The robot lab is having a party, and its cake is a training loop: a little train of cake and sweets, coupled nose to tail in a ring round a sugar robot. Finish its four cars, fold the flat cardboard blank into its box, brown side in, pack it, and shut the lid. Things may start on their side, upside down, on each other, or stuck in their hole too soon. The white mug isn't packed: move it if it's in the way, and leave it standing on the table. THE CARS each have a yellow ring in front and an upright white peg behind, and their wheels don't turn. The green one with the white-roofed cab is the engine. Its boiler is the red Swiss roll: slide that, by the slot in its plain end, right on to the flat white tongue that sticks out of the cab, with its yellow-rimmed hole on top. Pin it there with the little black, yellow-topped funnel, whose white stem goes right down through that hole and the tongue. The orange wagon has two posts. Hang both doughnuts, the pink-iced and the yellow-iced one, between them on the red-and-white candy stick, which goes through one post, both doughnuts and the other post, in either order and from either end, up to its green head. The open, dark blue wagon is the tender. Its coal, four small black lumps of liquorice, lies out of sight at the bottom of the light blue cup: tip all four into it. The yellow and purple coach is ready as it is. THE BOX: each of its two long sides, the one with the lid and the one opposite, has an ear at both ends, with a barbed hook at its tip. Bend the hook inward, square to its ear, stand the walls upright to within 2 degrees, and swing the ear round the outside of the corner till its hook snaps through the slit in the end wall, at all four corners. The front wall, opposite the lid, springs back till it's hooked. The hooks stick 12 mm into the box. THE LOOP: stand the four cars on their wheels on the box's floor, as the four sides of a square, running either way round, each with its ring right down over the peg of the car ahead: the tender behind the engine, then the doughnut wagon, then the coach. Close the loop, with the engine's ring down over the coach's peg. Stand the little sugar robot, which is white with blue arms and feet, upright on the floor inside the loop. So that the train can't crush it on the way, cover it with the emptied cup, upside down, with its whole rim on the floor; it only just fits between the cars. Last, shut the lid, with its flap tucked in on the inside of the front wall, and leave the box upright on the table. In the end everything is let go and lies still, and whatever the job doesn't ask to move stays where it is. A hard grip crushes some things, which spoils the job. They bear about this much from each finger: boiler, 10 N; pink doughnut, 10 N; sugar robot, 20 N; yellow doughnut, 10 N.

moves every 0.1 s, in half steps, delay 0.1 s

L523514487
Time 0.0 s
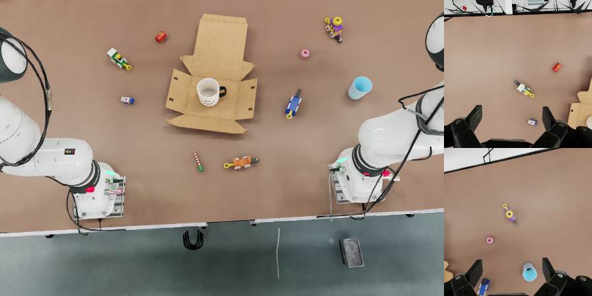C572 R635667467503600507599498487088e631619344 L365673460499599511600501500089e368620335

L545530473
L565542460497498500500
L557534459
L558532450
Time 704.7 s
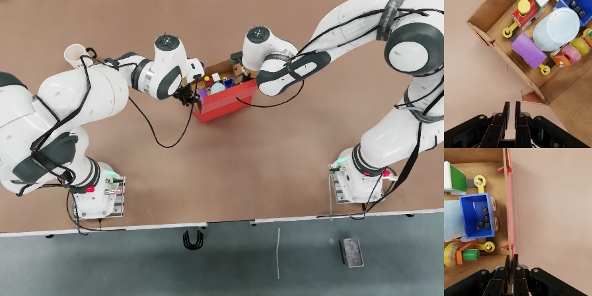C572 R525768395500600499593500536006e607627354 L460756376502600497592497461012e403622297

R499502496 L507486482501460502500
R500502497 L511486489501460502500
R500502497 L515488493504458502500
R499502496 L519488498505458504500
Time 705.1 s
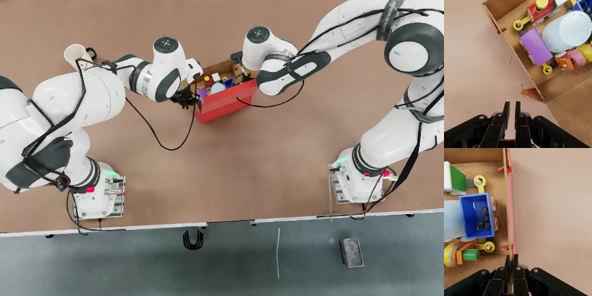C572 R525768395500600499593500536006e607627354 L460755372502600496598497482012e401622294

R499502496 L523488500506458505500
R500502497 L528488501508460504500
R500502497 L532492503508464504500
R500502497 L532494503508466504500
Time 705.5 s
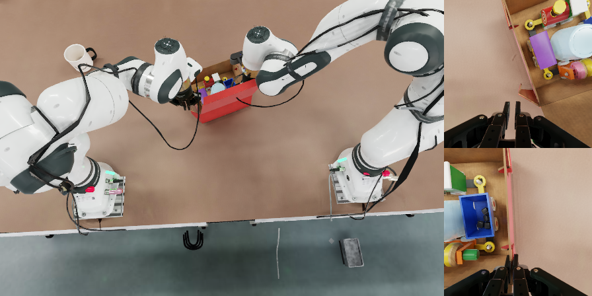C572 R525768395500600499593500536006e607627354 L462755371503600496600498504012e403623292

R500502497 L529496505506468505500
R500502497 L529498508506470505500
R500502497 L527500512506474505500
R500502497 L527502512505474504500
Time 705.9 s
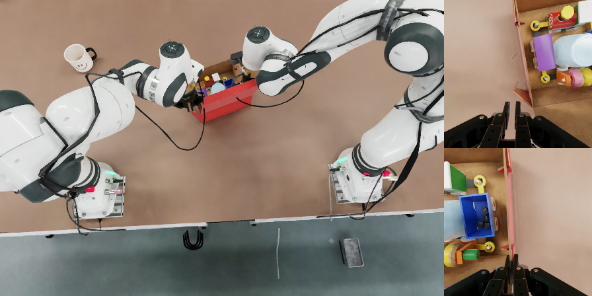C572 R525768395500600499593500536006e607627354 L465756370502600498598499520012e406625288

R499502496 L527504512505476504500
R499502496 L527506512505478504500
R499502496 L523504510505486504500
R500502497 L521506511505488504500
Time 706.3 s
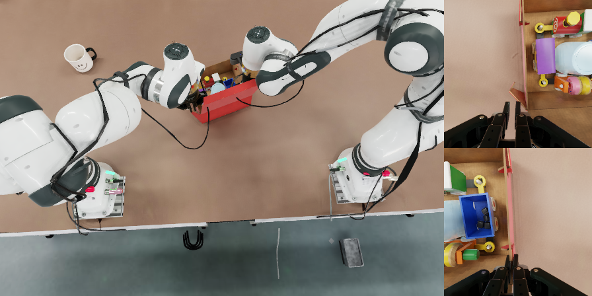C572 R525768395500600499593500536006e607627354 L467757370501600498595499531012e409627287

R500502497 L523508510504490502500
R499502496 L523512510502488503500
R500502497 L521510511502490503500
R500502497 L519506511504494502500
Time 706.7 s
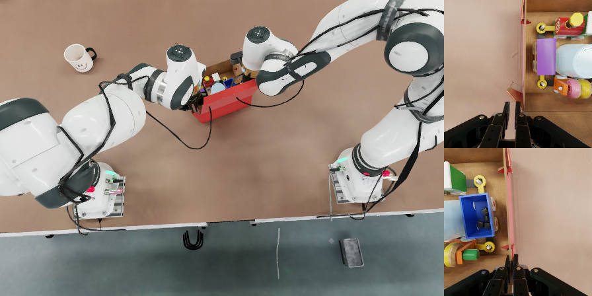C572 R525768395500600499593500536006e607627354 L468758370501600499594499535012e411629286

R500502497 L516502511
R499502496 L515500509
R500502497 L515498509
R500502497 L515498509
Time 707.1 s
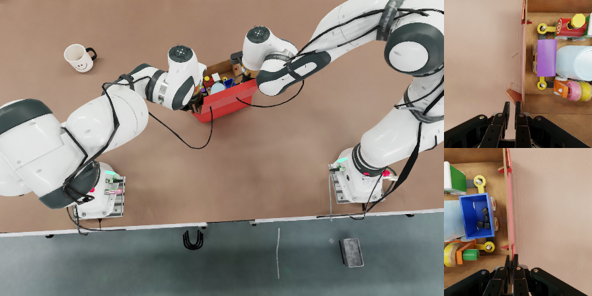C572 R525768395500600499593500536006e607627354 L469759370501600499593500537012e413629286

R499502496 L510500510
R500502497 L504502512505500504500
R500502497 L499502511504502505500
R500502497 L495502509
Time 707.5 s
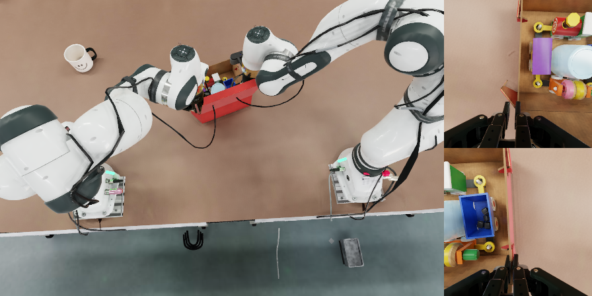C572 R525768395500600499593500536006e607627354 L471758370501600499592499538012e415631284

R499502496 L496502505
R500502497
R500502497
R499502496
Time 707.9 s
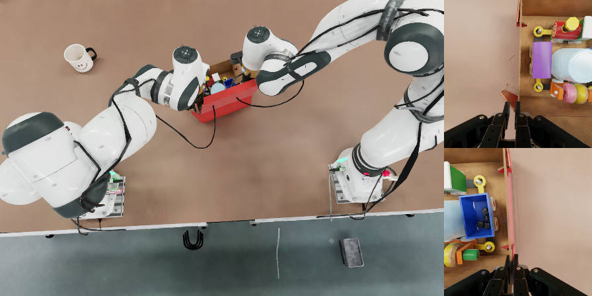C572 R525768395500600499593500536006e607627354 L470759372499600501593501537012e417634282

R500502497 L502498496
R500502497 L502498493
R500502497 L502498493
R500502497 L502498493
R500502497 L502498493
R500502497 L502498493
R500502497 L504500495499500498540
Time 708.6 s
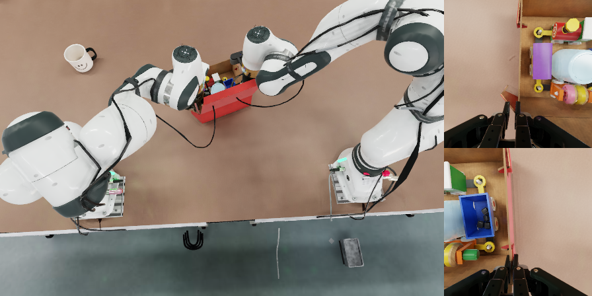C572 R525768395500600499593500536006e607627354 L470759372499600501593501537012e417634282

R500502497 L502502496499500498540
R500502497 L500502497499500498540
R500502497 L498502501500498500540
R500502497 L497504502500498500527
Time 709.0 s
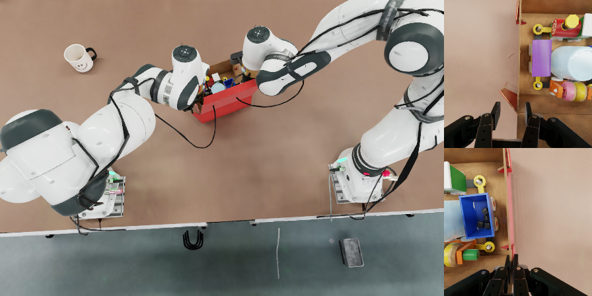C572 R525768395500600499593500536006e607627354 L471759371500600500593500537047e416633283

R500502497 L495504504503498500514
R500502497 L497518502
R500502497 L497530502
R500502497 L497538502
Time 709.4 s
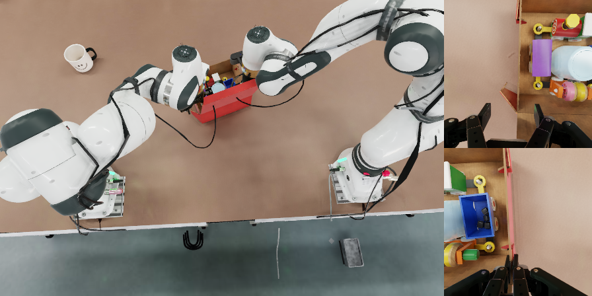C572 R525768395500600499593500536006e607627354 L471760371500600499593500538067e417633283

R500502497 L494538505
R500502497 L493532508
R500502497 L493528511
R500502497 L493520511
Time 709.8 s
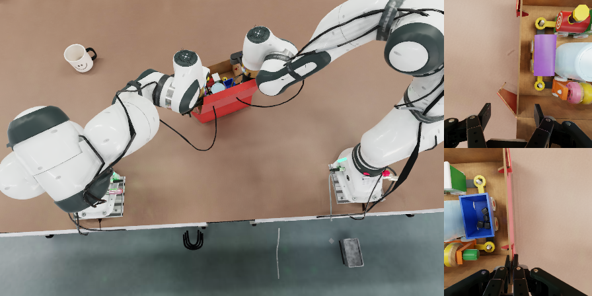C572 R525768395500600499593500536006e607627354 L472764370501600499592500538067e418634285

R500502497 L491520512
R500502497 L491520512
R500502497 L491524512
R500502497 L491522512
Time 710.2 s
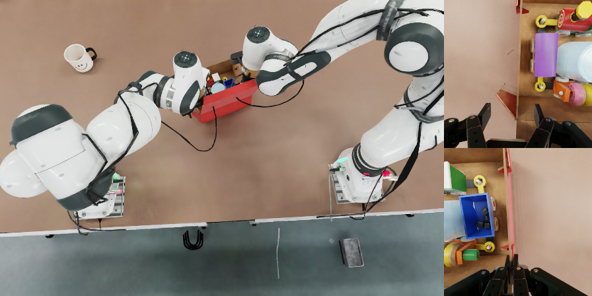C572 R525768395500600499593500536006e607627354 L472766370501600498592500538067e419634286

R500502497 L491518512505502504500
R500502497 L491514512505502504500
R500502497 L491510512505502504500
R500502497 L493510513505500504500
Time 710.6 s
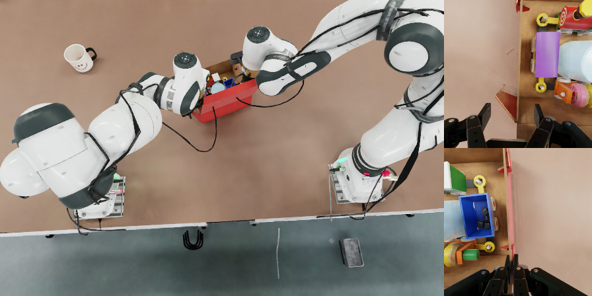C572 R525768395500600499593500536006e607627354 L472768370501600498592500538067e420635286

R500502497 L493508513505500504500
R500502497 L493508513505500504500
R500502497 L493508511505500504500
R500502497 L496506508
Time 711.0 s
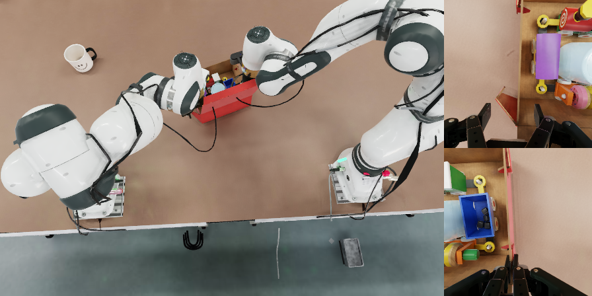C572 R525768395500600499593500536006e607627354 L471768371501600498592500538067e421635286

R500502497 L498502504
R500502497
R500502497 L504496499
R500502497 L506494498
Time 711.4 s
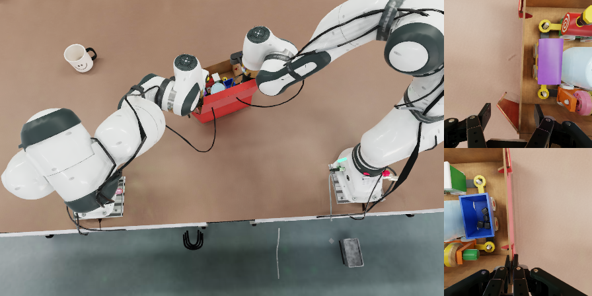C572 R525768395500600499593500536006e607627354 L470769372499600500592501538067e422637285

R499502496 L506494498
R500502497 L505496496
R500502497 L502496496
R500502497 L502498496
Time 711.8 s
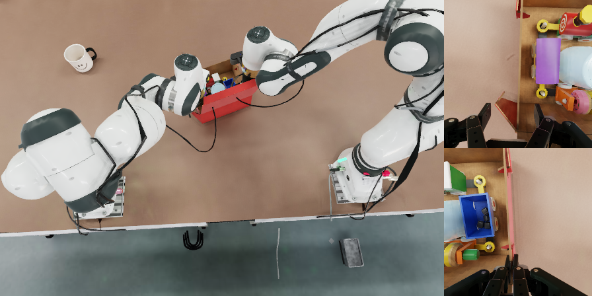C572 R525768395500600499593500536006e607627354 L470769372500600501592500538067e422637285

R500502497 L500498497
R500502497 L499498496
R500502497 L504498499500500500460
R500502497 L510498503500500500460
R499502496 L515498506500500500460
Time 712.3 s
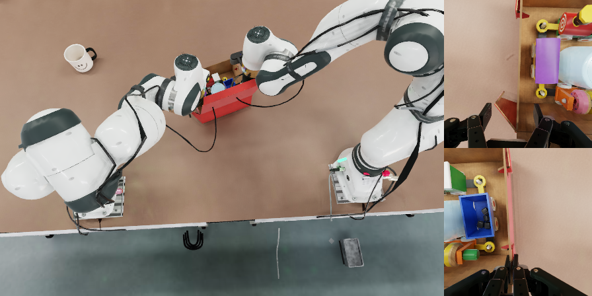C572 R525768395500600499593500536006e607627354 L471769372500600501593500538057e422637285

R500502497 L512498506500500500460
R500502497 L508500507498500501469
R499502496 L503502510498500501476
R499502496 L507502515500500500486
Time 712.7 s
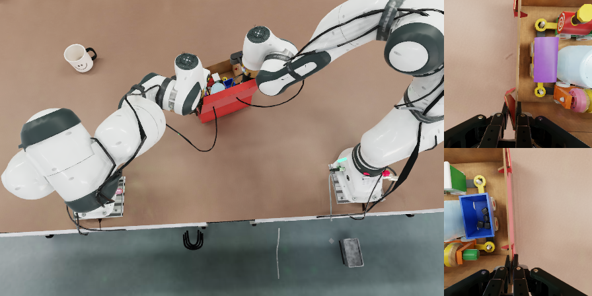C572 R525768395500600499593500536006e607627354 L471769372500600500592500538014e422637285

R499502496 L505502516500500500486
R500502497 L505502516500500500486
R499502496 L505502516
R499502496 L505502516
R499502496 L507502515
R499502496 L507502515
R499502496 L505502514
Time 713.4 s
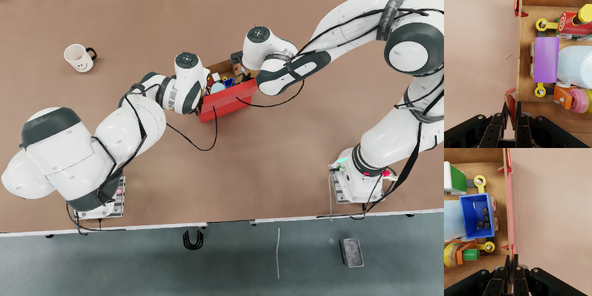C572 R525768395500600499593500536006e607627354 L471769372500600499592500539014e422637285

R499502493 L507502512
R499502493 L506502511
R499502493 L507502509
R499502493 L507502509
R499502493 L507502509
R499502493 L507502509
R499502493 L506502508
R499502493 L506502508
R499502493 L506502508
R499502493 L506502508
R499502493 L506502508
R499502493 L506502508503502500522
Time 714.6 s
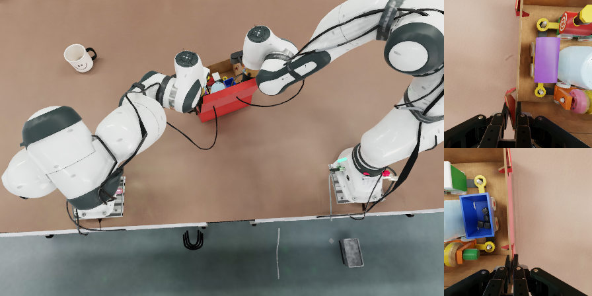C572 R525768395500600499593500536006e607627354 L471769373500600499592500539014e423637286

R499502493 L506502508503502500522
R499502493 L506502508503502500522
R499502493 L502502506503502500511
R499502493 L495504504
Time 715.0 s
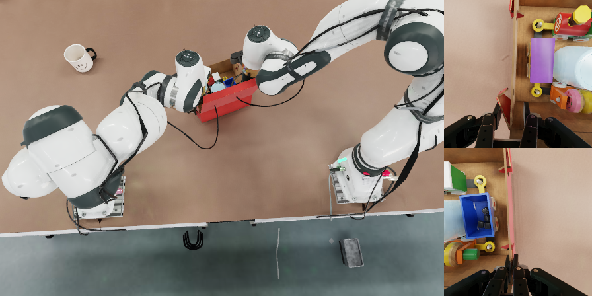C572 R525768395500600499593500536006e607627354 L473768374501600499592499538036e423637287

R499502493 L493504501
R499502493 L494502499
R499502493 L494502499
R499502493 L494500499
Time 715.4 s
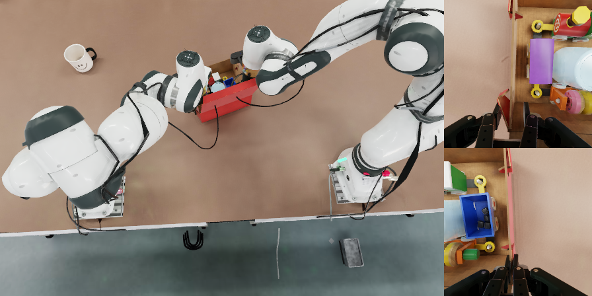C572 R525768395500600499593500536006e607627354 L473769374500600500593500538036e423638287

R499502493 L496500498
R499502493 L496500498
R499502493 L496500498
R499502493 L496500498
R499502493 L498500497
R499502493 L498500497
R499502493 L499498496
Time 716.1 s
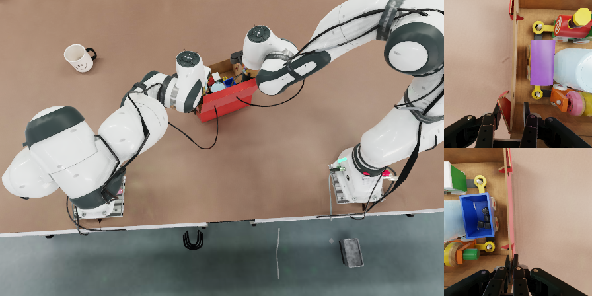C572 R525768395500600499593500536006e607627354 L472769374500600500593500538036e423638286

R499502493 L499498496
R499502493 L499498496
R499502493 L499498496
R499502493 L500498497
R499502493
R499502493
R499502493
R499502493
R499502493 L500498503
R499502493 L499500508498502501500
R499502493 L499500508
R499502493 L501500507
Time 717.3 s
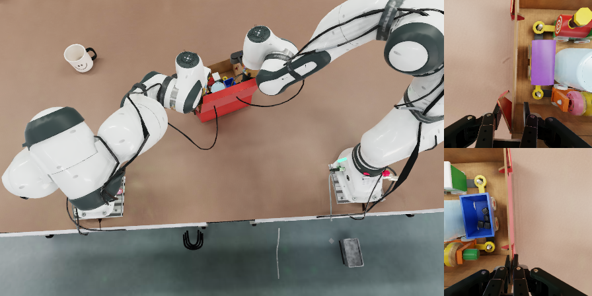C572 R525768395500600499593500536006e607627354 L472769374500600501593500538036e423638286

R499502493 L501500507
R499502493 L501500507
R499502493 L501500507
R499502493 L501500507
R499502493 L501500507
R499502493 L501500507
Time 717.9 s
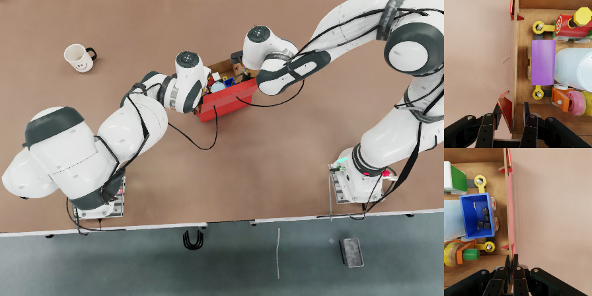C572 R525768395500600499593500536006e607627354 L472769374500600501593500537036e423638286

R499502493 L502500506
R499502493 L502500503
R499502493
R499502493
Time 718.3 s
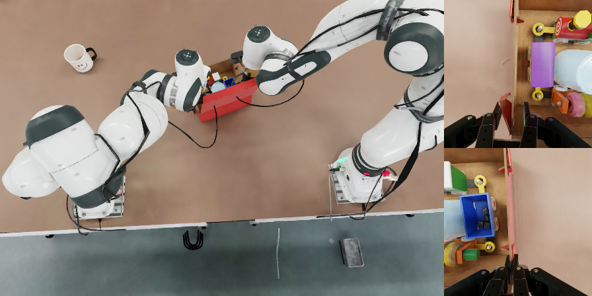C572 R525768395500600499593500536006e607627354 L471769375500600500593500537036e424638287

R499502493
R499502493
R499502493 L502502499501502502464
R499502493 L500502500500500500464
R499502493 L500502500500500500466
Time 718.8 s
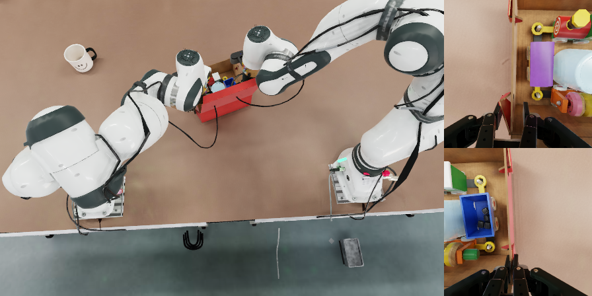C572 R525768395500600499593500536006e607627354 L471769375499600500593501536026e424638287

R499502493 L504498502502500499482
R499502493 L505494504503500498483
R499502493 L507494502503500498483
R499502493 L507494502
R499502493 L507494502
R499502493 L507494502
R499502493 L507494502
R499502493 L507494502
R499502493 L507494502
R499502493 L507494502
R499502493 L507494502
R499502493 L507494502
R499502493 L507494502
R499502493 L507494502
R499502493 L507494502
R499502493 L507494502
R499502493 L507494502
R499502493 L507494502
R499502493 L507494502
R499502493 L507494502
R499502493 L507494502
R499502493 L507494502
R499502493 L507494502
R499502493 L507494502
R499502493 L507494502503500498539
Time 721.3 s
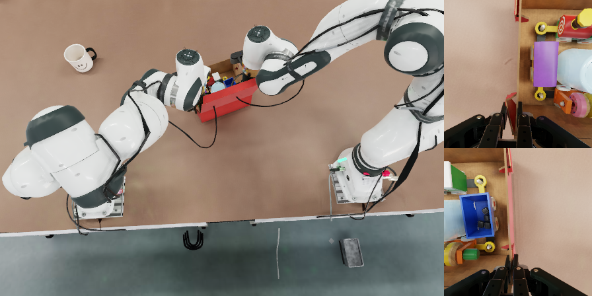C572 R525768395500600499593500536006e607627354 L471769375499600499593502537017e424638287

R499502493 L507494502503500498539
R499502493 L507494502503500498539
R499502493 L504496502503500498527
R499502493 L499498498502500499514
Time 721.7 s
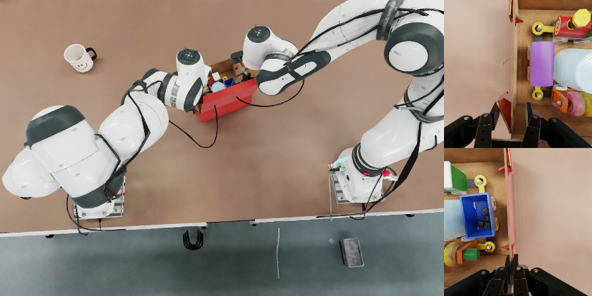C572 R525768395500600499593500536006e607627354 L472768375499600499593501537042e424638287

R499502493 L495500496
R499502493 L495500494
R499502493 L495500494
R499502493 L495500494
R499502493 L494500495
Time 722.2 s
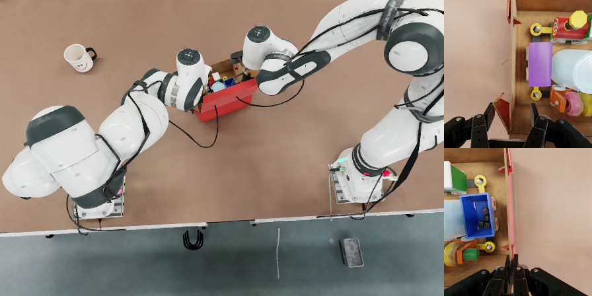C572 R525768395500600499593500536006e607627354 L472768375500600500593500536056e424638287

R499502493 L495500496
R499502493 L496498498
R499502493
R499502493
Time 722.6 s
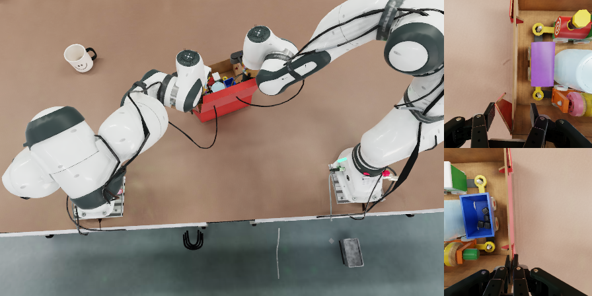C572 R525768395500600499593500536006e607627354 L471768375499600500593501536056e423638286

R499502493 L502480499
R499502493 L502464496
R499502493 L494444495
R499502493 L484432492
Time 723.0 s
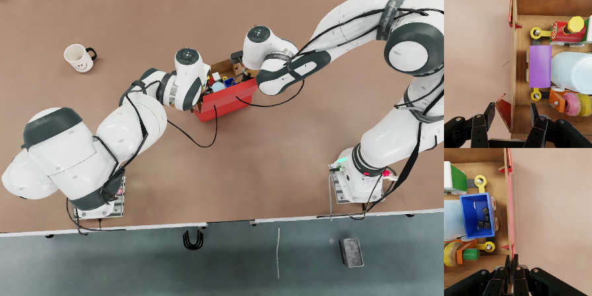C572 R525768395500600499593500536006e607627354 L471767376500600502593500536056e423638286

R499502493 L486448488
R499502493 L489470486494498499500
R499502493 L493492485493498501500
R499502493 L495500486494498502500
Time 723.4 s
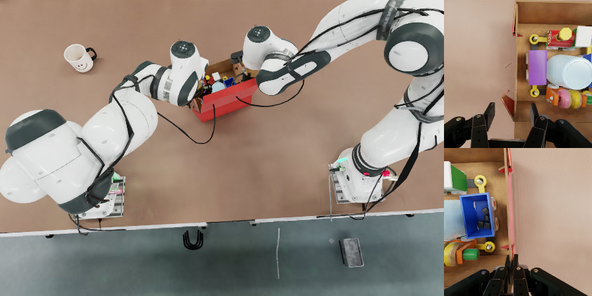C572 R525768395500600499593500536006e607627354 L470758377501600503593499536056e418634283

R499502493 L495502491
R499502493 L498500491
R499502493 L499500493
R499502493 L504500495
